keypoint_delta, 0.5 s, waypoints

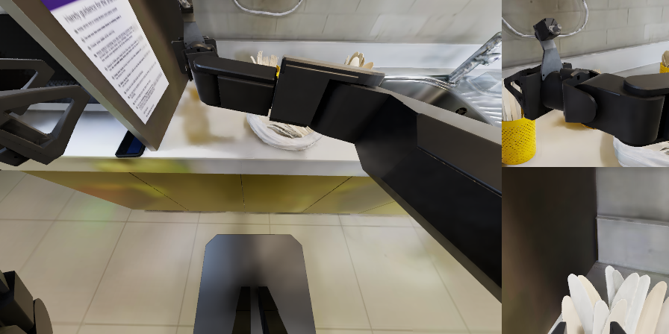R -166 174 502, -37 9 92, 93 5 37, 19. L -240 97 177, 57 -4 82, 82 0 -57, 99. Base. Camera 363, 1 86 51, 100 -1 0

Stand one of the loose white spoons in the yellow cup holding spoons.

R541452465474574464503565489 L500500500 B500500500
